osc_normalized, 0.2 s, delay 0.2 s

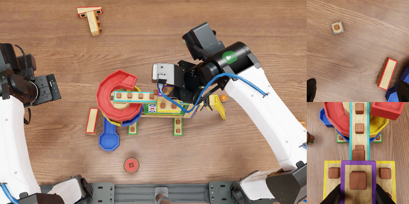R 270 -19 245, 2 48 -88, 100 -3 0, 31. L 273 345 221, 29 8 -95, 30 -95 1, 83. Camera 26 42 910, 31 -2 -95, -1 -100 2

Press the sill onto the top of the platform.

[0.001, -0.006, -0.018, -0.017, 0.008, -0.002, 1.00, 0.000, 0.000, 0.000, 0.000, 0.000, 0.000, -0.79]
